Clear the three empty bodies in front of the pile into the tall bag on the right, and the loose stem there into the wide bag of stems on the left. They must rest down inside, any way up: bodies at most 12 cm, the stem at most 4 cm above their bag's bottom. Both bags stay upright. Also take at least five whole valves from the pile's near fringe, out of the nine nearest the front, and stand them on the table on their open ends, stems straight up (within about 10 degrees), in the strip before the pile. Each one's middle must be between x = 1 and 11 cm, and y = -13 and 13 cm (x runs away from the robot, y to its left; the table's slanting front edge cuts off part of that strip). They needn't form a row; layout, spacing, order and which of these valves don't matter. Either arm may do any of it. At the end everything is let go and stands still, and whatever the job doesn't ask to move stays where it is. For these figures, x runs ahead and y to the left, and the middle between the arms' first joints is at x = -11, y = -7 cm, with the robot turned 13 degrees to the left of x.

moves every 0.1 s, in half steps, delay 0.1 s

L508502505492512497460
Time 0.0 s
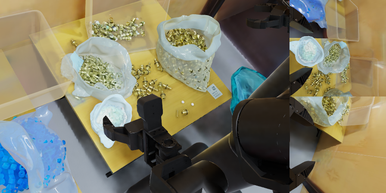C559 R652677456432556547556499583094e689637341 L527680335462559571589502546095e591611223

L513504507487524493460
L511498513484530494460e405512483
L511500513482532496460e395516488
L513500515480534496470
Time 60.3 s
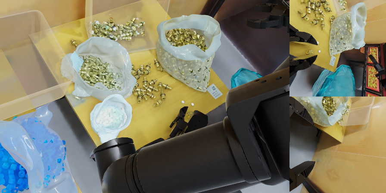C559 R652677456432556547556499583094e689637341 L597710357540541582590499456029e522628275

L445496529481520512500
L445496529483520512500e456456514
L445498529485520515500e464460515
L445498531485518515500
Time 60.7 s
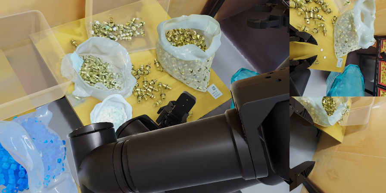C559 R652677456432556547556499583094e689637341 L587711360548557567582499442029e511618278

L466494523491510509500
L470494519495510508500
L473502511491512509500
L466500519491510509500
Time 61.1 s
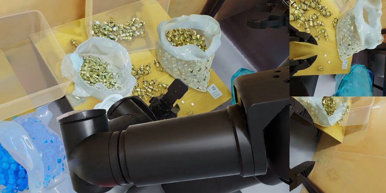C559 R652677456432556547556499583094e689637341 L579712364550566557576499435029e507613282

L479498514493508505500
L483498512495506506500
L485500509495506506500
L487498511497506506500
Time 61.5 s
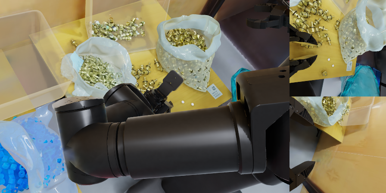C559 R652677456432556547556499583094e689637341 L574712366549571550572499430029e505610285

L487498509498506504500
L487500507496506504500
L485502507495504506500
L491500507
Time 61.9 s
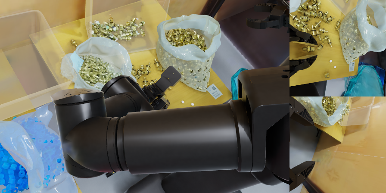C559 R652677456432556547556499583094e689637341 L572712367549574546569500428029e504609287

L498498502
hold
hold
L502512498
L502524496
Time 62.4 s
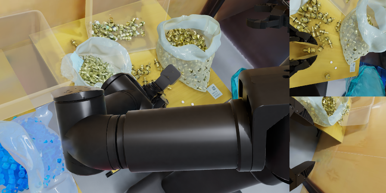C559 R652677456432556547556499583094e689637341 L571713367549574546569500427029e504608288

L503526494
L503524494
L502522498
L502522498
